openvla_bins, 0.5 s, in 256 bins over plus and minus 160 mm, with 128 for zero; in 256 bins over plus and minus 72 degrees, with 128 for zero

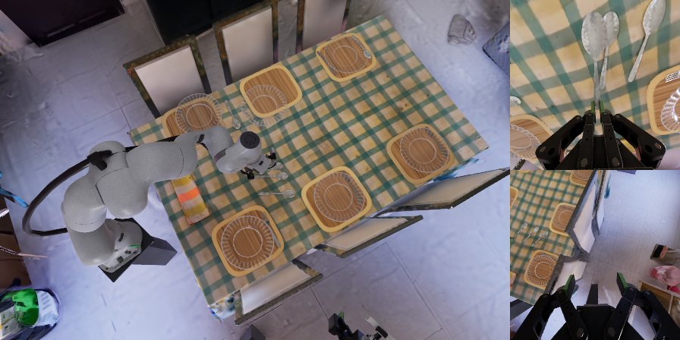R 288 454 919, 31 -10 95, 76 63 -18, 88. L -29 0 1402, -3 30 95, 16 94 -29, 11. Camera 1412, 0 -29 -96

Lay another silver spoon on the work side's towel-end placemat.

128 128 128 128 128 128 255 110 212 103 129 111 73 0
